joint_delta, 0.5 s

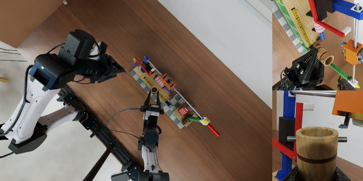R joints 43 106 31 83 4 -7, 338 54 206, 77 62 13, 62 -78 10, 29. L joints 9 69 85 -74 33 -64, 276 200 324, 52 -46 -72, 70 -26 67, 44. Camera 236 56 911, 7 8 -99, 72 -69 -1

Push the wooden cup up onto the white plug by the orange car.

R431539559433435608471 L535341268667283880501
